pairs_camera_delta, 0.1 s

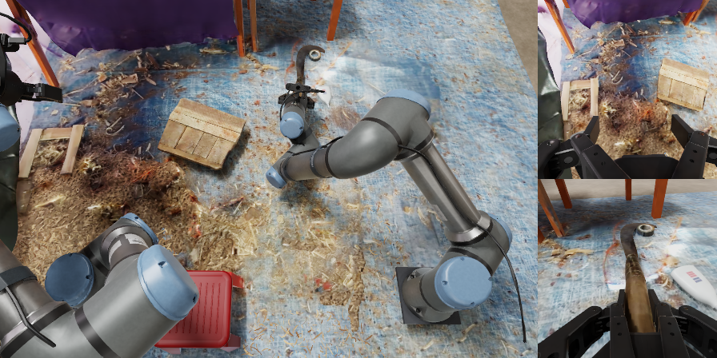R 112 -325 1380, 14 -53 84, 99 16 -6, 31. L -524 -186 819, -1 -5 100, 100 2 1, 88. Camera 1143, 2 -44 -90

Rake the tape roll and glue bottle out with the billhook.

R: position x=+2 y=+14 z=-9 rotation rx=+0.1 ry=-0.2 rz=+0.1 grip=-31
